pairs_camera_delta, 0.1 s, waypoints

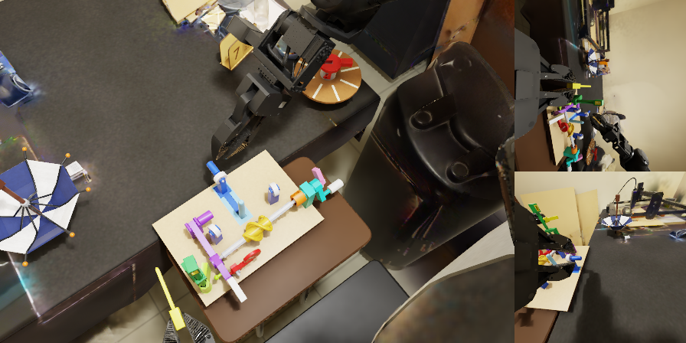R -65 -33 768, -55 70 45, 56 -8 82, 22. L -114 221 608, -45 -74 51, 89 -39 23, 14. Camera 787, 0 -42 -91

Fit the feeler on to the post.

R: position x=+0 y=+0 z=+0 rotation rx=-0.1 ry=+0.1 rz=+0.4 grip=+1 | L: position x=+48 y=+13 z=-40 rotation rx=-3.5 ry=+3.7 rz=-0.4 grip=-14
